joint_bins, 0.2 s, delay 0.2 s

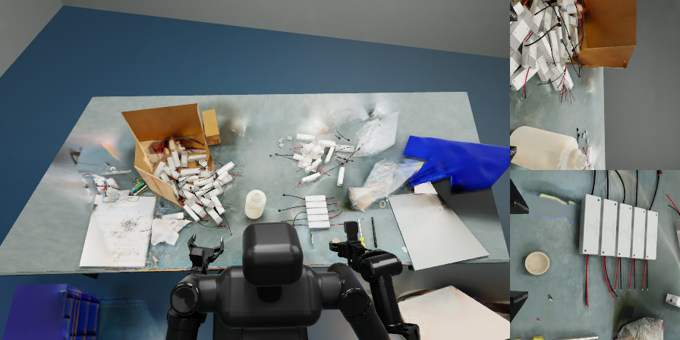R joints 50 -29 -38 -149 -63 75 -16, 240 -350 100, 51 4 -86, 7 -100 -1, 75. L joints 72 9 6 -149 8 1 -4, 262 222 200, 96 -15 -24, -15 -99 1, 107. Camera -95 48 1373, 49 -2 -87, -2 -100 1

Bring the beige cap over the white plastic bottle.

128 119 129 136 114 127 118 166 128 128 128 128 128 128 128 255
